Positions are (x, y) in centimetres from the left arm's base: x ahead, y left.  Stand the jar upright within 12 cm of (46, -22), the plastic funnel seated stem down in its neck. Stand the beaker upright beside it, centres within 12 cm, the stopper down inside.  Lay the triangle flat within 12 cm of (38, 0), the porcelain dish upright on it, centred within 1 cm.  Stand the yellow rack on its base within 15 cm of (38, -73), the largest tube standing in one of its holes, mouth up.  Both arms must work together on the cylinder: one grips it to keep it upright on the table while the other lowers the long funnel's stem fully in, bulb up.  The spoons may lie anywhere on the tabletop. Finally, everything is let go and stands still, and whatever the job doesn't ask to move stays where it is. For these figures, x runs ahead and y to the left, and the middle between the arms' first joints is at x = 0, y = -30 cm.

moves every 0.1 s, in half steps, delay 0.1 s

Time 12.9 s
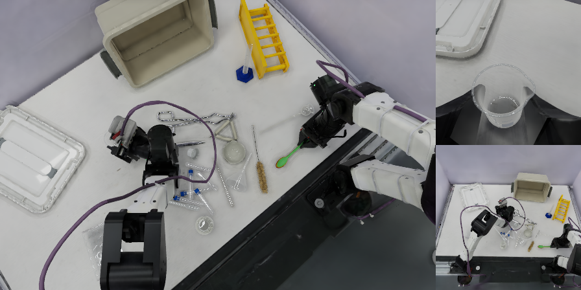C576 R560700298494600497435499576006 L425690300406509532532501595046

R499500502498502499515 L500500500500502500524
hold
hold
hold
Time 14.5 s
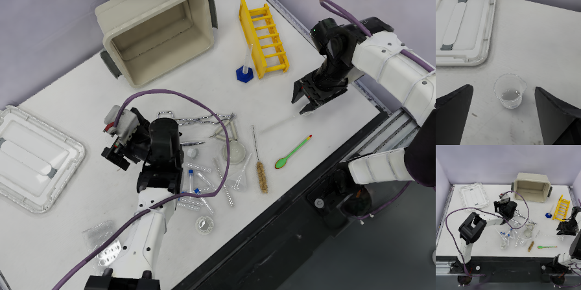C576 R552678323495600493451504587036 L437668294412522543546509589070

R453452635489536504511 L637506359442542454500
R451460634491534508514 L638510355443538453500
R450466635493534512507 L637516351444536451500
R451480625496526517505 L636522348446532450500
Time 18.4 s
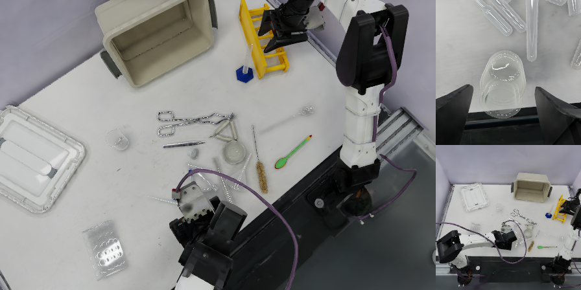C576 R533687374479598495476500597056 L492688240477590537586501551070

R489510494 L494510511
R491510492 L494510508
R491508492 L495510503
R494504495 L497504500
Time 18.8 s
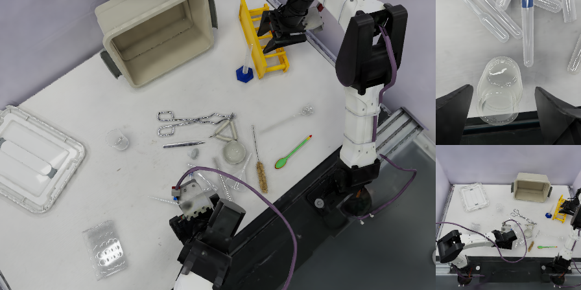C576 R532688374479598495475500597056 L491688242477590537586501551070

hold
R500496503
R502494501500502500471 L501500498500498500464
R502494501500502500471 L501500498500498500464
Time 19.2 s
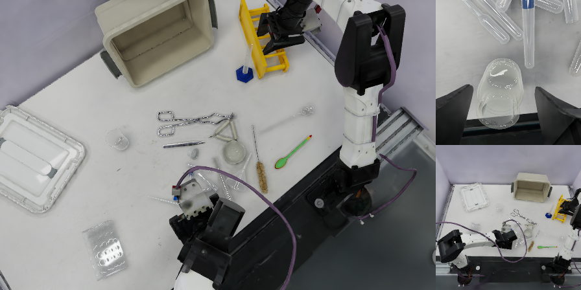C576 R531689373480598494474500597052 L491689242477590537586501551065

R502494501500502500479 L500500500500498500475
R502494501500500500488 L500500500500498500489
R502494501500500500488 L500500500500498500489
R502494501500500500488 L500498500500500500489
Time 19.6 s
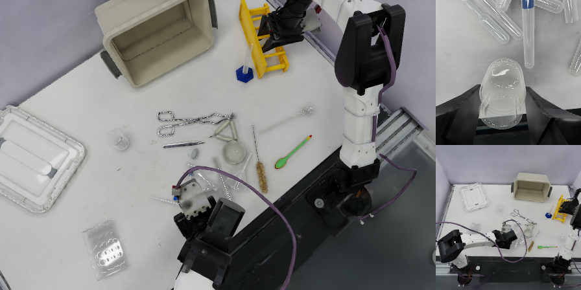C576 R531689373480598494475500597040 L491689242477590537586501551046

R507468501503498497490 L495478496497500500490
R513442497504496495490 L489458494
R511418506516488493490 L487436497493502502490
R508404515529482490490 L488414505493506499490
R519400518551470480490 L482408537496512499490
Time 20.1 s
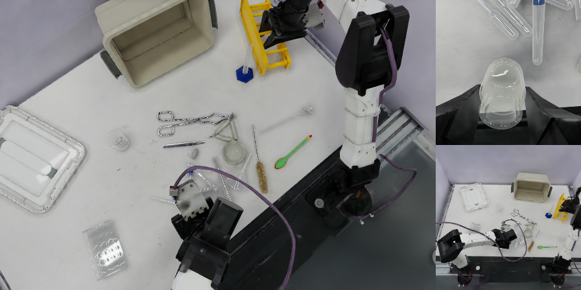C576 R532681374481598498473497596040 L490685241475591533586505551046

R529404519568460471490 L471416554496516499490
R543414507580452457490 L443436585496518502490
R554426503589448446490 L425456606492522504490
R558444512592450436490 L407474631496524502490
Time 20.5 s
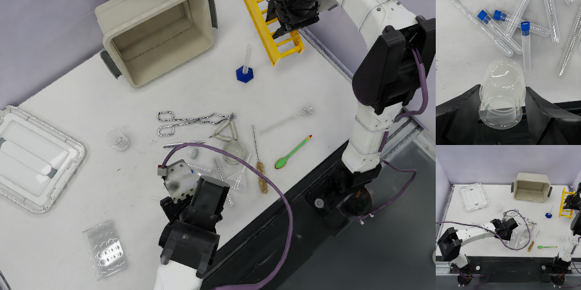C576 R538666370493596526453474585040 L482674254477592533587504549046

R556458520594454430490 L401476644503526500490
R553470533592462423490 L399478644510528498490
R551474542593468419490 L398480649515528497490
R547484547591480415490 L406492638520528498490
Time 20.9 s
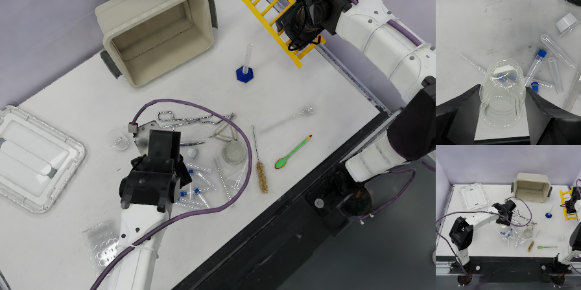C576 R545663364508583556428466561040 L467674272479592532589504545046

R544492547590490413490 L414502626520526498490
R539500540585504420490 L434512599516520500490
R537502533580514429490 L449514580513516500490
R534510528568522442490 L474514556510512500490
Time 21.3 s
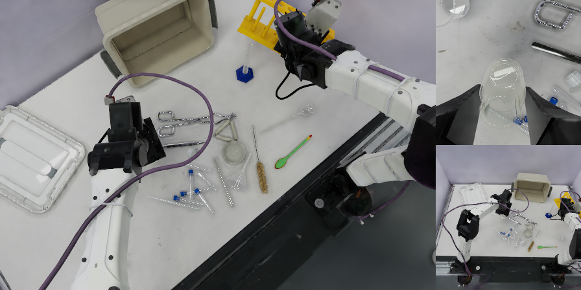C576 R552671364527549583409485539040 L451680288482592536592502540046

R528522523560528453490 L491512539507510501490
R527542517544528466490 L500498528510508500490
R526548509532526474490 L501486530512508502490
R525534508523522485490 L501478530513506500490
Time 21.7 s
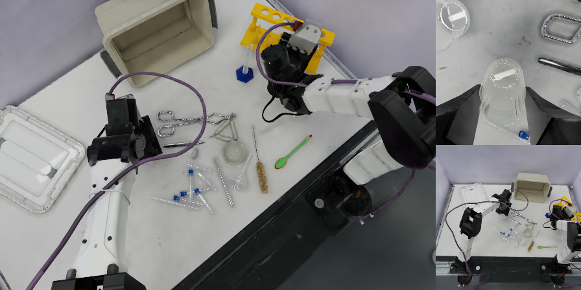C576 R555680366540527588409499542040 L450684290483592535593502538046

R520528504516518490490 L502478525511506499490
R516518500511512493490 L502480523511504499490
R513512497507510495490 L501478524510504500490
R511508496507508495490 L501480521510504500490
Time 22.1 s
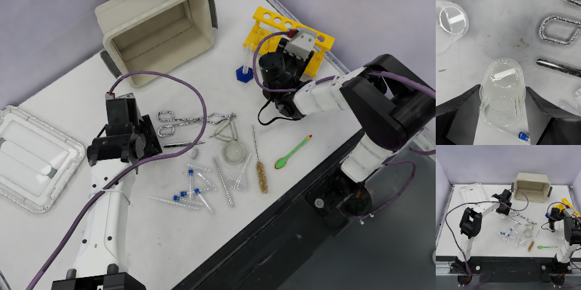C576 R557683367544522587411499545040 L450684290484592536593502537046

R511508496505508497490 L500482518509504502490
R511508496504508495490 L501488511506502499490
R511512496504508495490 L501492506
R509512495502506494490 L502494501
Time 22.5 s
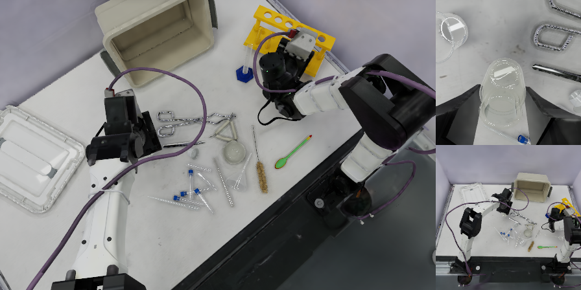C576 R557682367545521587411498547040 L450682293484590540594501535046

R505508497 L500496500
hold
R499494502
hold
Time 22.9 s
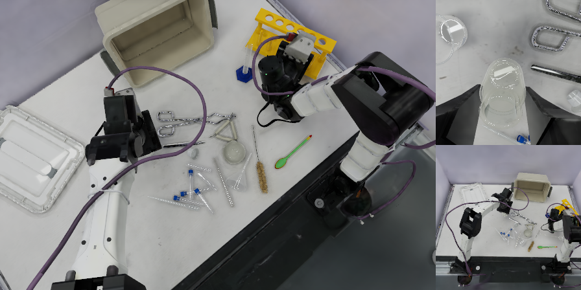C576 R558684366548519586413500549040 L450682293485590540594500535046

hold
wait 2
R499516502500500503490 L499520502
R499530502502498504490 L499540504502500501490
R499544502 L499550502
